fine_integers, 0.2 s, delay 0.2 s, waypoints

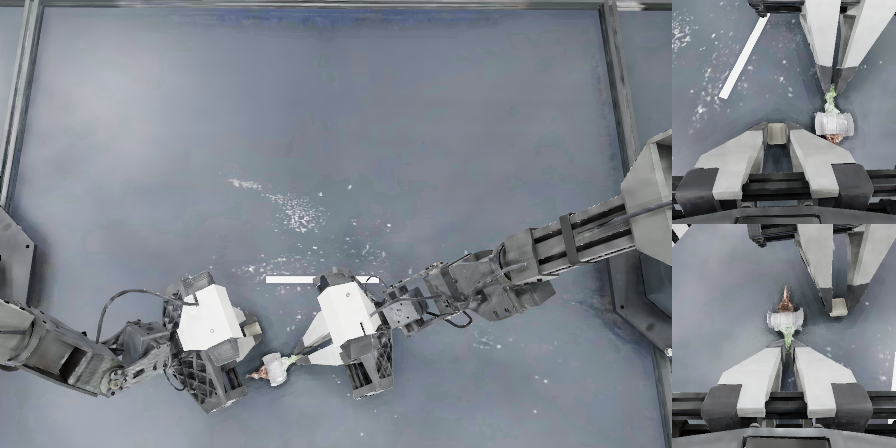R -93 20 18, -31 79 -53, 94 34 -5, 5. L -65 93 17, 27 -64 -72, -92 -40 1, 16. Camera -161 -6 795, 29 -1 -96, 0 -100 1
-9338,2011,1810,-12921,-17846,-6586,528,-6519,9253,1720,21553,-14097,8665,1627

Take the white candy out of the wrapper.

-9342,2063,1858,-12873,-17874,-6595,2596,-6395,9399,1562,21564,-14139,8739,3196
